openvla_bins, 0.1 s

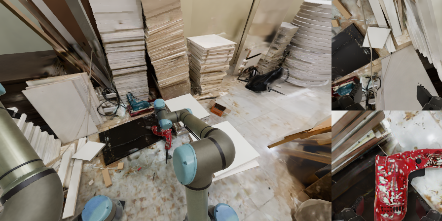R -35 137 1065, 2 59 81, -22 79 -57, 88. L -685 24 557, 3 30 95, -100 -5 5, 88. Camera 987, 2 -70 -71

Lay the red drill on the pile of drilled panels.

128 136 136 128 129 129 255 128 128 128 128 128 128 255
